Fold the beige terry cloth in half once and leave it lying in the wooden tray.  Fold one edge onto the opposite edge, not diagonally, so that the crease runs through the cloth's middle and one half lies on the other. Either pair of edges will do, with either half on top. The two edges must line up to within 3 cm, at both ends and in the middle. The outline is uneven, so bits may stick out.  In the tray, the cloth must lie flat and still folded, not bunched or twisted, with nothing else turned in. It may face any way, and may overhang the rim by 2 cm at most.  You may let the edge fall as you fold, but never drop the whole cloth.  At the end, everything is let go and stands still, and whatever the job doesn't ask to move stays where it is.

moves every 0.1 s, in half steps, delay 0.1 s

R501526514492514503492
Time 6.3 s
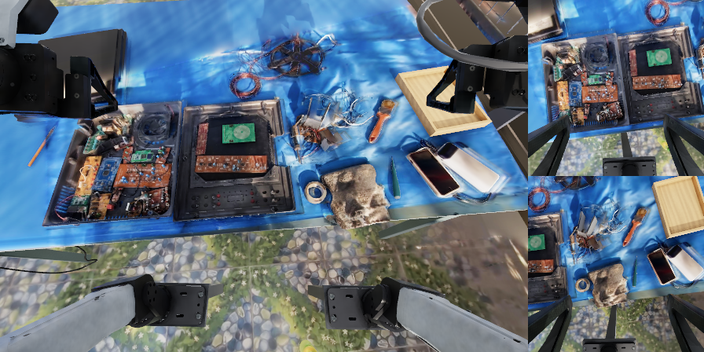C566 R568560304500587549600501497098 L432561305502588547600500496098

R501552528484526505492
R501550528484526505500
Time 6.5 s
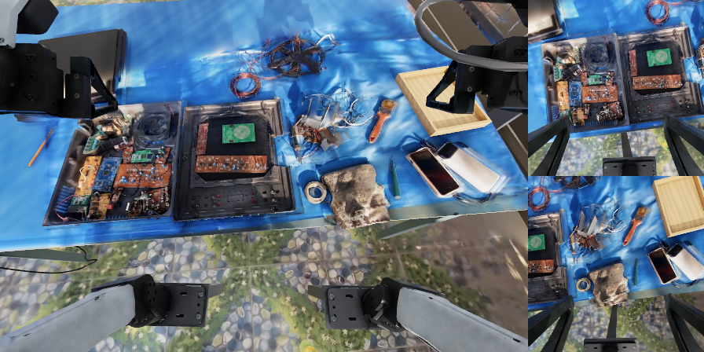C566 R568561305500588547600502495093 L432561305502588547600500496098

R503556530484534503492
R501558530486540499492
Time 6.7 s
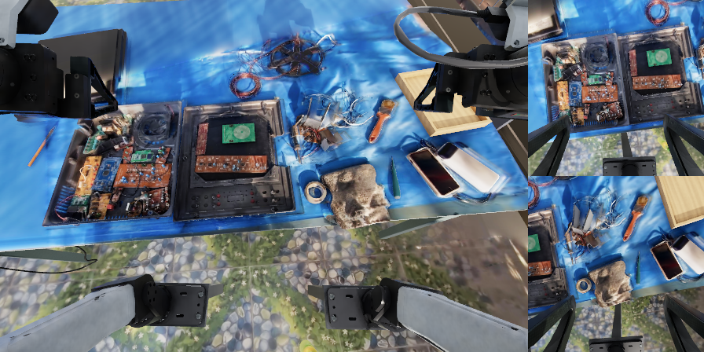C566 R567566307501591542599503490091 L432561305502588547600500496098

R500546522488532499500
R502554522486538497492
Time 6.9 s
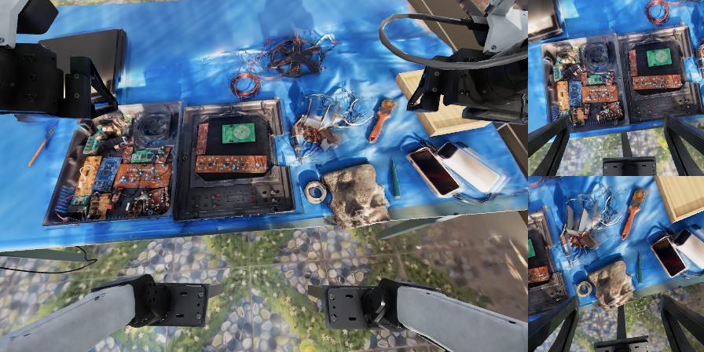C566 R567571309505593538598503481084 L432561305502588547600500496098

R502560526488542495492
R497574528487548493488
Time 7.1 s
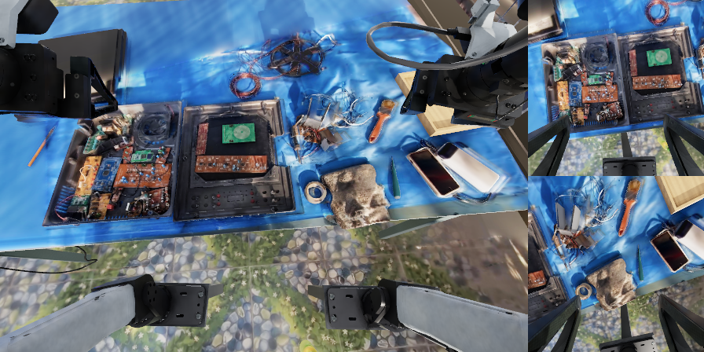C566 R566576311508594533596501474078 L432561305502588547600500496098

R496582526487550491491
R496578520489552487488
